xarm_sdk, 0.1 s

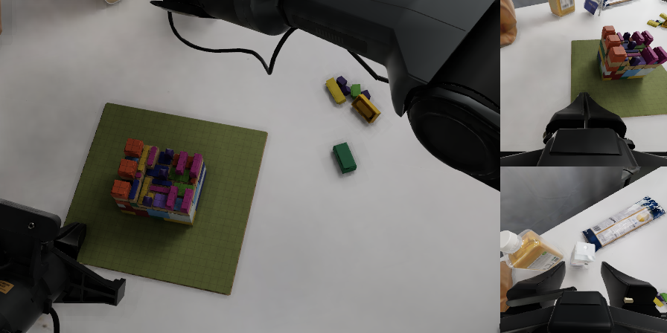R 493 -82 115, 63 -18 -76, -47 -86 -19, 63. L 272 132 13, 62 -39 -68, -54 -84 0, 0. Camera 8 -3 688, 39 -9 -92, -27 -96 -2
right.set_servo_cartesian([492.6, -82.1, 115.2, -165.8, -38.6, -37.7])
right.set_gripper_position(537)
left.set_servo_cartesian([271.5, 132.4, 13.3, -180.0, -47.3, -32.5])
left.set_gripper_position(0)

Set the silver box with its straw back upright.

right.set_servo_cartesian([498.7, -92.4, 119.5, -152.7, -30.5, -43.5])
right.set_gripper_position(549)
left.set_servo_cartesian([267.9, 134.2, 9.6, -180.2, -45.5, -32.2])
